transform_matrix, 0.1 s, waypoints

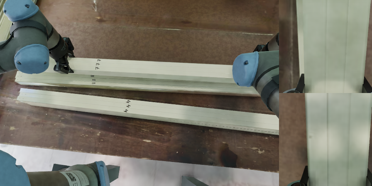R 497 -349 132, 0 0 -100, -100 -3 0, 54. L 473 352 133, 0 -1 -100, 100 4 0, 54. Camera 164 -21 783, 31 11 -94, 13 -99 -8
right matrix: 0.035 -0.999 -0.001 0.497 -0.999 -0.035 -0.004 -0.349 0.004 0.001 -1.000 0.132; gripper: 0.054
left matrix: -0.039 0.999 -0.001 0.473 0.999 0.039 -0.006 0.352 -0.006 -0.001 -1.000 0.133; gripper: 0.054

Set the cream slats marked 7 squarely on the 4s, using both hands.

right matrix: 0.043 -0.999 0.001 0.465 -0.999 -0.043 -0.001 -0.353 0.001 0.000 -1.000 0.132; gripper: 0.014
left matrix: -0.039 0.999 0.000 0.446 0.999 0.039 -0.008 0.348 -0.008 -0.001 -1.000 0.133; gripper: 0.013
